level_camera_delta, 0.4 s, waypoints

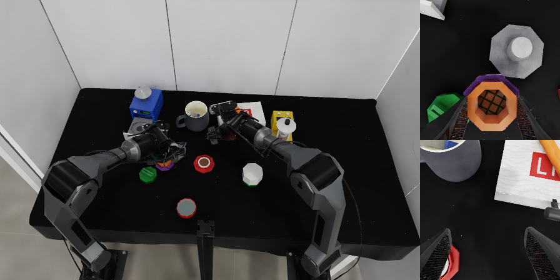R 48 860 643, -17 84 52, 95 0 30, 73. L -153 895 564, -4 94 34, 100 0 10, 47. Camera 961, 0 81 58, 100 0 0

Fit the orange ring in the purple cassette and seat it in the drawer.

R501500500500500500501 L448474545500476500493
